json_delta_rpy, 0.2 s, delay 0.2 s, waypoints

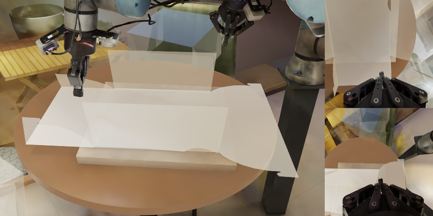R 371 -85 225, 11 -15 -98, -99 7 -12, 0. L 779 101 159, 14 2 -99, 7 100 3, 0. Camera 589 906 604, -3 -85 -52, -100 3 1

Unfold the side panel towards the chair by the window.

{"right": {"position": {"x": 18.2, "y": 14.0, "z": 5.1}, "rotation": {"roll": 0.1, "pitch": 0.0, "yaw": 0.0}}, "left": {"position": {"x": -21.2, "y": 17.4, "z": 17.8}, "rotation": {"roll": 0.6, "pitch": 0.7, "yaw": -0.1}, "grip": 0.00}}
